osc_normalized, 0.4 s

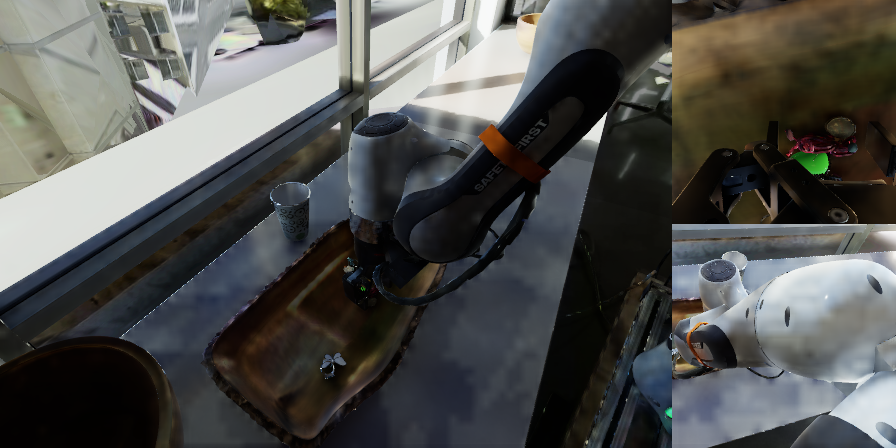R 462 226 25, -1 0 -100, 3 100 0, 67. Camera 203 568 574, 54 -53 -66, -72 -69 -4

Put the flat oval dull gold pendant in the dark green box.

[-0.001, -0.002, -0.005, 0.000, 0.000, 0.000, -0.51]
